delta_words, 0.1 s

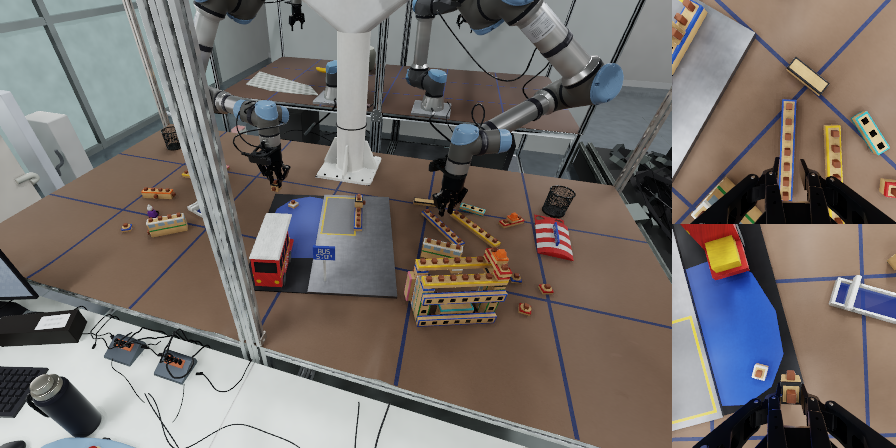R -243 742 1187, 1 100 0, -93 1 36, 32. L 403 760 1021, 0 100 0, 92 0 40, 36. Camera 842, 0 62 78, 100 0 0

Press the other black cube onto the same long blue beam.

R right 93 up 1 near 31 ccw 26 close 31 L right 0 tipaway 0 close 1
